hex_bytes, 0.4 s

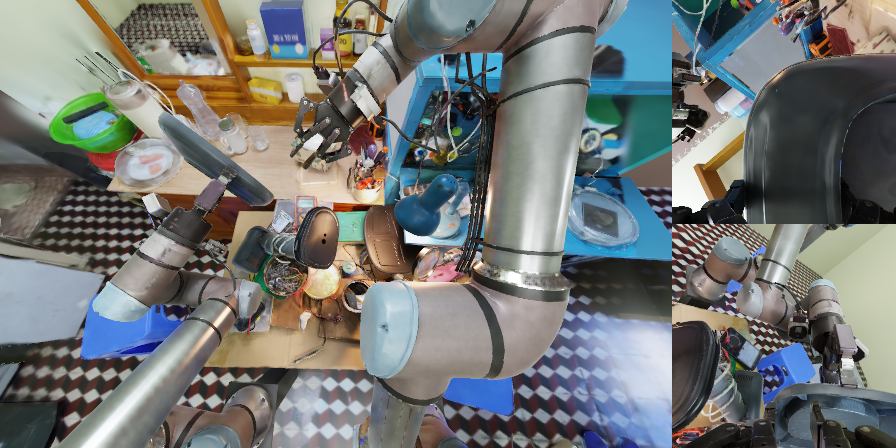R -78 314 294, -73 56 -38, -67 -69 27, 30. L -248 356 283, 44 -5 90, -57 76 32, 74. Camera 790, -1 91 41, 100 2 0

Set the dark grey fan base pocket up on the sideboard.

7578667F08567456A5A908158FF84170989097A9E8
